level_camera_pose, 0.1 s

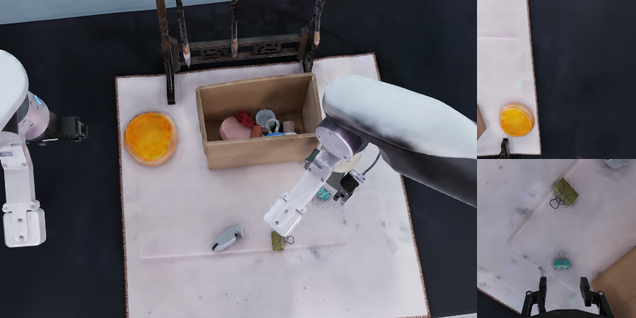R 145 932 302, 0 100 0, -74 0 67, 46. L -263 801 332, -1 97 22, -100 1 -10, 44. Camera 999, 0 94 35, 100 0 0
R536733326500600500426500567046 L434700333499597522400501490044

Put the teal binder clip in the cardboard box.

R536733325500600500426500567046
